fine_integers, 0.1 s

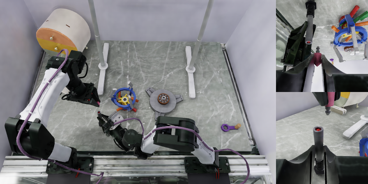R 188 175 111, 70 70 13, 71 -71 -1, 16. L 216 190 196, -3 -21 -98, 97 -24 2, 15. Camera -175 42 954, 51 -4 -86, -1 -100 4
18784,17517,11053,-16301,-6638,-18484,1572,21639,19009,19596,23540,18300,-2319,1503

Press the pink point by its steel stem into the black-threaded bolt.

18791,17520,11056,-16323,-6632,-18489,0,20303,18960,20175,23593,18445,-3095,0
